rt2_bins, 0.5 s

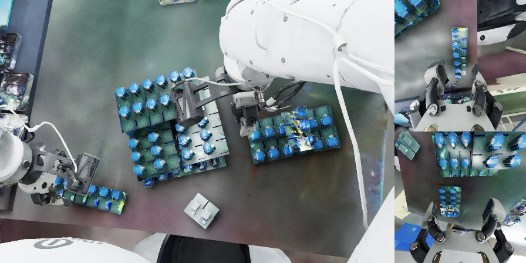R 385 -138 142, -6 21 -98, 96 28 0, 113. L 228 196 101, -13 -21 -97, -98 18 9, 55. Camera 146 -200 843, 25 18 -95, 5 -98 -17

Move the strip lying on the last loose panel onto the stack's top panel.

0 117 75 122 126 127 129 16 128 128 128 128 128 128 140
